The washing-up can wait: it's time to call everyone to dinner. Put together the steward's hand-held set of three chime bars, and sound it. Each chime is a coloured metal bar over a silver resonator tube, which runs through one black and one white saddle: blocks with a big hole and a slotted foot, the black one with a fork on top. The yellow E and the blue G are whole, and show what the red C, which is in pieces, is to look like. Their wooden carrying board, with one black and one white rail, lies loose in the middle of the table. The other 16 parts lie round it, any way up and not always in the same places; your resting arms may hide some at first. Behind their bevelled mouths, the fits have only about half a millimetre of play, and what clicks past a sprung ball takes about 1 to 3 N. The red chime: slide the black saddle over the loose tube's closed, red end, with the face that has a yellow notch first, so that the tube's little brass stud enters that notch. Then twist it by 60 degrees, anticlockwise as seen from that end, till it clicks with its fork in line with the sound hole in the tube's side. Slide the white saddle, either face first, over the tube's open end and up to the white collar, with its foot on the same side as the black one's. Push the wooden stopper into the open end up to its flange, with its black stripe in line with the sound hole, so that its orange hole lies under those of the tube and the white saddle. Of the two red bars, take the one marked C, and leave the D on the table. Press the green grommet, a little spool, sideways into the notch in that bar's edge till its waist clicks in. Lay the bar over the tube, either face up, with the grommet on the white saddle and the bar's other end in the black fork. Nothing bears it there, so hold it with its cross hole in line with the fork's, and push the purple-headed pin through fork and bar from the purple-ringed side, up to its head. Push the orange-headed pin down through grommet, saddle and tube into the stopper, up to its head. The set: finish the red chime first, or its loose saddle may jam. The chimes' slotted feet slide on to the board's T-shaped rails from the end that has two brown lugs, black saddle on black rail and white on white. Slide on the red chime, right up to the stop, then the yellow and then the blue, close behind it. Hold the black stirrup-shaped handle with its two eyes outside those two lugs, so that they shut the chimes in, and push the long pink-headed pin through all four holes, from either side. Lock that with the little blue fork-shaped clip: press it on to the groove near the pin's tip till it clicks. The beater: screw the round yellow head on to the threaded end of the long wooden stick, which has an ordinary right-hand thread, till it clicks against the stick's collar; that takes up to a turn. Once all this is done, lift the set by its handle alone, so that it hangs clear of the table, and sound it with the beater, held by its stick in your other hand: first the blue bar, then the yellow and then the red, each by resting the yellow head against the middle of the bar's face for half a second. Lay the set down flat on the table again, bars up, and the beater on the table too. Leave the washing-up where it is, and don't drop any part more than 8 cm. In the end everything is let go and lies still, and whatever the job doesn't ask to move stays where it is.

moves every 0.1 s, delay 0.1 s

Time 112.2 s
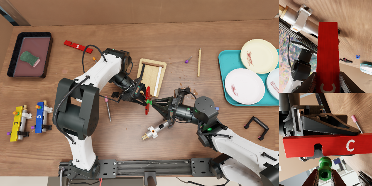C571 R508657295408520535507593463016 L505671298565559453535531588026

R497491496501496502490 L513500497498500494490
R497492496501496502490 L513500497498500494490
R497492497502497502490 L511499498499500496490
R498492498502498501490 L508498499500500497490
R498493500 L506497499
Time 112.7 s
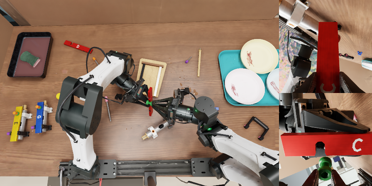C571 R508657294407520532507593463016 L508672297568554451537532587026

R498493501 L504497500
R499495502 L504497500
R499496502 L504497500
R499496502 L504498500
R499496502 L502498500
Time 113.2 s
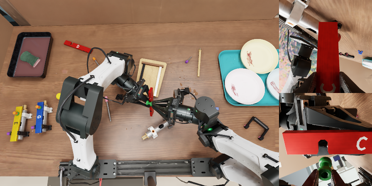C571 R508656294407519532507593463016 L509672297569554451537532587026

R499497501 L501498501
L500498501
L500498501
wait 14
R500501502
R500501503
R500503503
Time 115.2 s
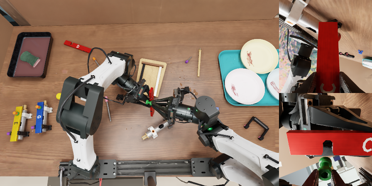C571 R508655294407519532507593465016 L509671297569553451537532587026

R500505503500500501490
R500505503
R501506502
R502506501
R502506501
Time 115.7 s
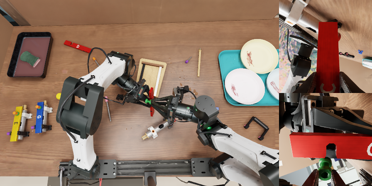C571 R507655295407517532506594466016 L509671297569553451537532587026

R501505500
R501505499
R501504499
R501503498
R501503498
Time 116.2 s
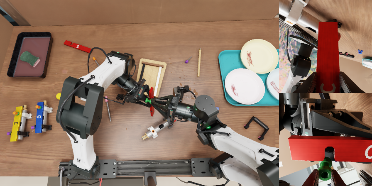C571 R507655296407517533506594466016 L509671297569554451537532587026

R501503498
R500502498
R500503498
R500503498
R500503498
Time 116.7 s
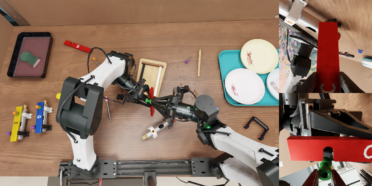C571 R508655296407517532505594466016 L509671297569554452537531587026

R500503498
R500502498
R500502498
hold
hold
hold
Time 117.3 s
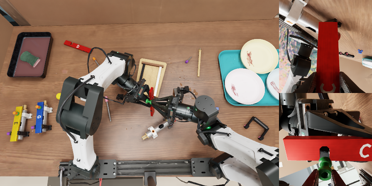C571 R508656296407518532506593465016 L509671297569554452537531587026

hold
R501500504
R503500507
R502500506
R501498505
R499496504
R499496504
R499496504
R499496504
R499496504
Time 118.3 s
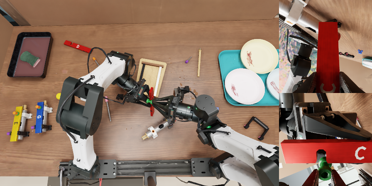C571 R508657296407518532506593463016 L509671297569554452537531587026

R499495503
R499495505
R500496506
R501498506
R502500506
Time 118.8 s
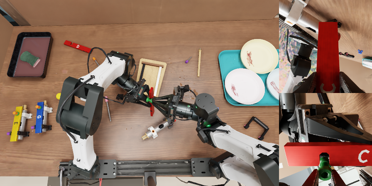C571 R508657297407518532506593464016 L509671297569554452537531587026

R502499506
R502500507
R502499507
R502500508
R503500508
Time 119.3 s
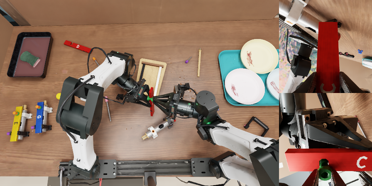C571 R509657299406518530506593464016 L509671297569554452537531587026

R503501510502502499490
R503501509501503499490 L500499499
R504502509501504498490 L500498498
R505502511501506498490 L500498496499501500490
R506503514501508498490 L499497494
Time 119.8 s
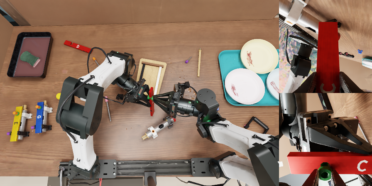C571 R509657300406517529506593465016 L509671297569554452537531588026

R507503515500509498490 L499497494498502500490
R508504516500509497490 L499498494
R507503514500508498490 L500499496
R506503513500508498490 L500499497
R506503513500508498490 L500499497
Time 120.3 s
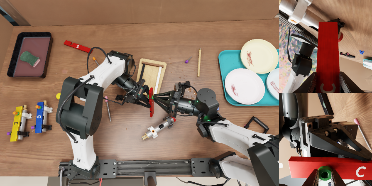C571 R510657301406518531506593465016 L509671296569553450537534587026

R506503513500508498490 L500499497
R507503513500508498490 L500499497
R507503513500508498490 L500500497
R507503513500508498490 L500499497
R507503513500508498490 L500500497
R507503514500508498490 L501500498
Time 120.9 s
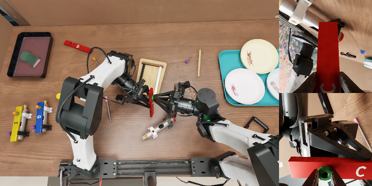C571 R510657301406517530506593465016 L509670296568553450538533587026

R507503514500509498490 L501500498
R503502507500505499516 L501499499
R500500500500500500516 L501499500
R501501501500501500512
L500503505
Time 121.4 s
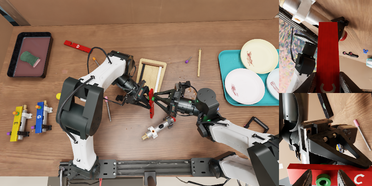C571 R510658301407518531506593465030 L509669295568552449539533586026

R503497496 L499503505
R507495494500498500500 L499503505
R516489491 L499503505
R523483486502497501500 L499503504
R525481487503496500500 L499503504
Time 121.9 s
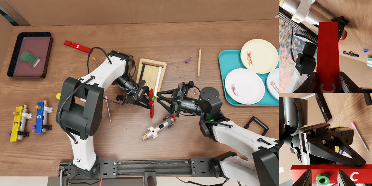C571 R514657302408520534506592462030 L509669295568552449540533586026

R525487487502495498500 L499503504
R521494497501495494500 L499503503
R517493509503494492500 L499503501
R516494521505494488500 L499503500
R517500528505494485500 L499503500
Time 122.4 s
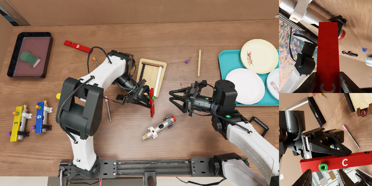C571 R526657303411531532513587452030 L509669296568553449539532586026

R512500522507494488500 L499503500
R513502525507495487500 L499503500
R516506528503497485500 L500503500
R516507528503498485500 L500503500
R518508531503498484500 L500502500
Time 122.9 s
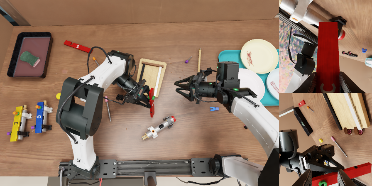C571 R533659314417548527529580448030 L509669296568553449539532586026

R520510532501498483500 L500502499
R518511530501499484500 L500502500
R519512530500499483500
R521513531498500482500
R520511529498500484500
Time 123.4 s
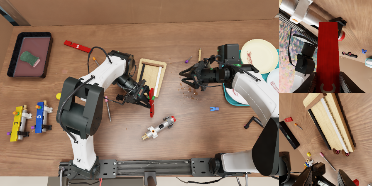C571 R540663326428565524545570444030 L509670296568553449539533586026

R521513530498500483500
R522513531496500482500
R520513528497500483500
R522514529496500482500
R523514529495501481500
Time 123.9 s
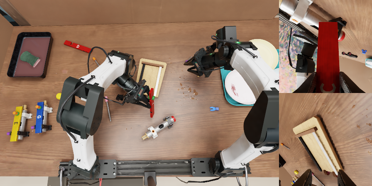C571 R548668339444580520558555440030 L509670296568553449539533586026

R520513527496501483500
R520515527496500483500
R519515525495500483500
R516515525495500484500
R511517518496500487500
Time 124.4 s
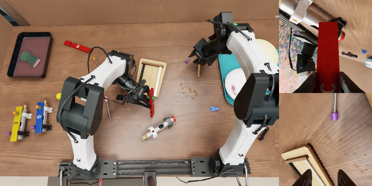C571 R556672352462591515567538436030 L509670296568553449539533586026

R507517514497500490500
R504516508497500492500
R501515505497500494500
R498512503497499495500
R495511502497499497500
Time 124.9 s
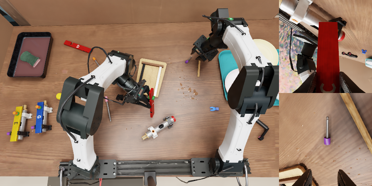C571 R561678358472595513569529434030 L509670296568553449539533586026

R493511501498499498500
R491511499
R490512498
R490511498
R490510498
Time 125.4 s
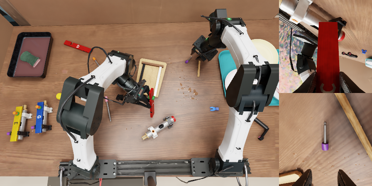C571 R561680359474596512570527434030 L509670296568553449539533586026

R491508497
R491507497
R491507497
R491507497
R492507497
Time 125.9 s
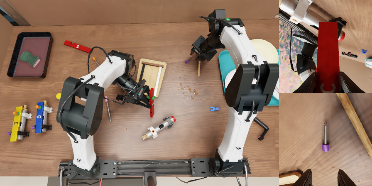C571 R560681359474596512570527434030 L509670296568553449539533586026

R496506497
R499504497
R501502498
R501502497
R501502497
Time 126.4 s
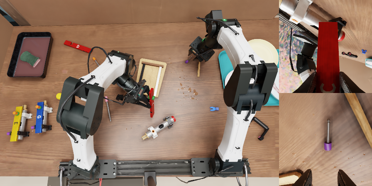C571 R559682359474596511571526435030 L509670296568553449539533586026

R500501498
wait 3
R501499500500497500500
R501500499500494500500
R502499500500487500500
R503498503500481500500
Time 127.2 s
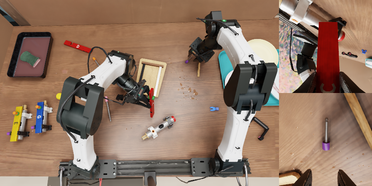C571 R559683358474596509572525436030 L509670296568553449539533586026

R503496507502476500500
R503494510504474501500
R503492509505477501500
R503493508505482501500
R503493507504488502500
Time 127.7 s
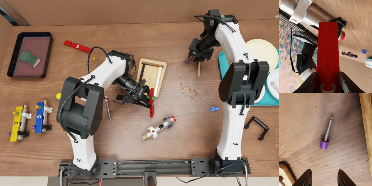C571 R559684358474597499587523455030 L509670296568553449539533586026

R503493506503493502500
R503494505503496502500
R503494504503498502500
R503494504502498502500
R503494503
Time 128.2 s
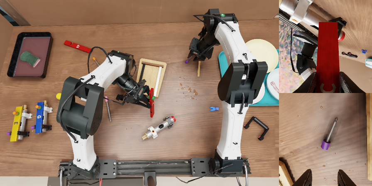C571 R559684358474597499590523462030 L509670296568553449539533586026

R501495504
hold
hold
R499501499
hold
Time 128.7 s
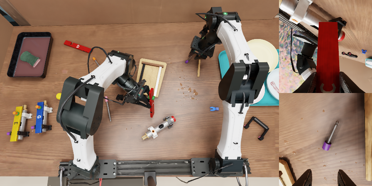C571 R559682359473596500590525464030 L509670296568553449539533586026

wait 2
R500500501501503500500
R500500501501507500500
R499500498500514500500
R498499495499520500500
R497491494500525500500
R497482497502527500500
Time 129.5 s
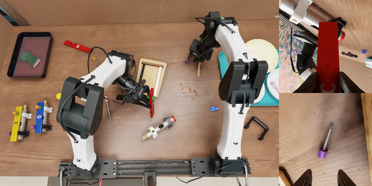C571 R559688359473596501585525453030 L509670296568553449539533586026

R498479497502524499500
R498482497501519499500
R498486497501513499500
R498488497502508498500
R498487497502504498500
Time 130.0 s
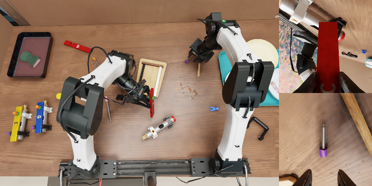C571 R560687359472596507571525435030 L509670296568553449539533586026

R498485498503502498500
R498484499503502498500
R498484499503501498500
R498486499503501498500
R498492499
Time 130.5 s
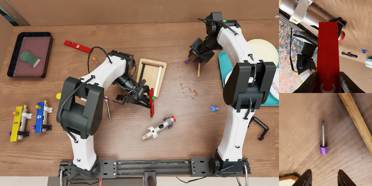C571 R559684359473596509570526433030 L509670296568553449539533586026

hold
R500503499
R500503499
R500502500
hold
